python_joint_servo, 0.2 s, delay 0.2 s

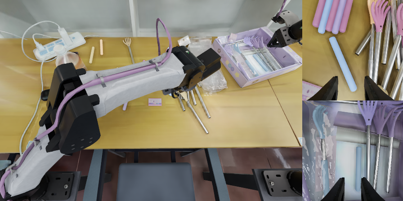R joints -9 125 108 -51 -5 -27, 511 -462 122, 39 3 -92, 31 -95 10, 18. L joints -59 145 131 -63 -31 -76, 351 -17 77, 54 10 -83, 33 -94 10, 30. Camera 43 60 530, 45 -1 -89, -1 -100 1
right.servo_j([-0.152, 2.181, 1.888, -0.891, -0.090, -0.466])
right.gripper.move(0.018)
left.servo_j([-1.028, 2.539, 2.291, -1.096, -0.544, -1.331])
left.gripper.move(0.030)

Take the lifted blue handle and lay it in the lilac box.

right.servo_j([-0.151, 2.188, 1.889, -0.893, -0.099, -0.468])
left.servo_j([-1.030, 2.538, 2.279, -1.095, -0.542, -1.329])
